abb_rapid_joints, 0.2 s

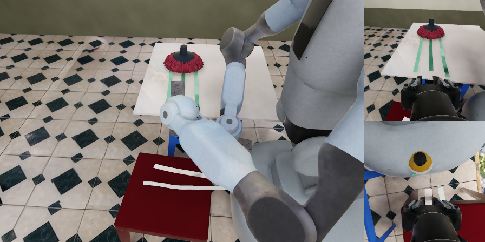R joints -20 69 -66 90 -51 0 -69, 247 0 -201, 0 0 -100, 15 99 0, 20. L joints 19 -59 32 -96 -25 35 38, 423 -125 55, 7 -76 -65, -100 -9 0, 33. Camera 367 585 692, 4 -71 -70, -100 -6 0
T_ROB_R: MoveAbsJ [-20.2,69.2,-66.0,89.7,-51.2,-0.3,-68.5], vmax, fine, tool0;
T_ROB_R: g_MoveTo 20.2;
T_ROB_L: MoveAbsJ [19.4,-59.3,31.7,-95.8,-24.6,34.5,38.1], vmax, fine, tool0;
T_ROB_L: g_MoveTo 33.0;

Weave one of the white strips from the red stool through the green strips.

T_ROB_R: MoveAbsJ [-19.1,68.1,-65.2,93.3,-50.3,-1.1,-71.1], vmax, fine, tool0;
T_ROB_R: g_MoveTo 11.6;
T_ROB_L: MoveAbsJ [19.4,-59.3,32.2,-96.1,-24.9,34.6,37.2], vmax, fine, tool0;
T_ROB_L: g_MoveTo 31.5;
